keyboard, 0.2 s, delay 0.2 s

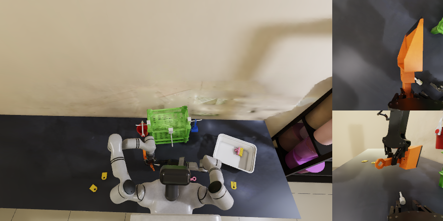R -35 1399 392, -92 36 15, 15 -3 99, 35. L -129 1310 374, -7 99 -12, 84 12 52, 15. Camera 1422, -1 84 54, 100 1 0

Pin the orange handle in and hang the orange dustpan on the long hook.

R> a8 f3 w1 L> x15
